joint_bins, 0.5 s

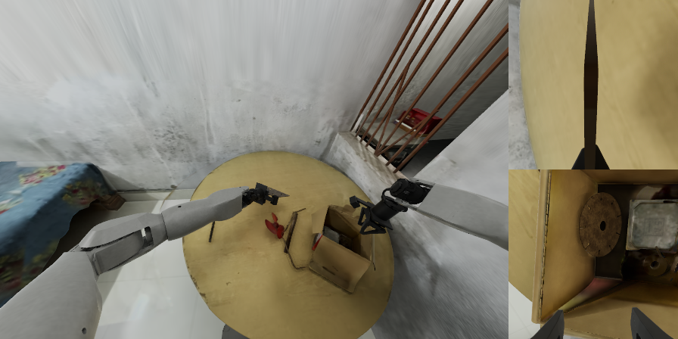R joints -60 -83 79 111 -29 -49 63, 427 -376 260, -11 28 -95, 86 -45 -23, 43. L joints 56 37 -84 -87 -12 14 17, 677 -16 174, 59 -56 -59, -57 23 -79, 3. Torso joints -240. Base. Camera 156 62 817, 74 0 -67, 0 -100 0

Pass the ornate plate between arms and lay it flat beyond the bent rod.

145 138 138 113 117 147 111 124 142 114 108 165 87 118 136 0 128 128 128 128
